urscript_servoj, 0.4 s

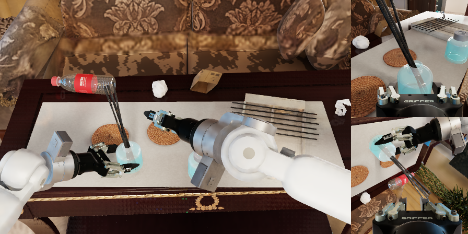R joints 29 50 -55 103 -35 2 -34, 630 69 240, 69 62 -39, -24 69 68, 26. L joints 4 -40 31 -77 -53 23 35, 673 144 34, 51 -70 -50, -81 -58 0, 68. Camera 8 -3 886, 69 2 -72, 1 -100 -2
servoj([0.5014, 0.8734, -0.9569, 1.7956, -0.6133, 0.0435, -0.6005]) # right
rq_move(190) # right
servoj([0.0761, -0.6945, 0.5387, -1.3471, -0.9246, 0.4020, 0.6133]) # left
rq_move(87) # left

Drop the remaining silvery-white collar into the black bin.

servoj([0.4066, 0.7837, -0.8818, 1.8686, -0.4092, -0.0949, -0.5917]) # right
rq_move(178) # right
servoj([0.0600, -0.6884, 0.5664, -1.3471, -0.9446, 0.3920, 0.6049]) # left
rq_move(112) # left
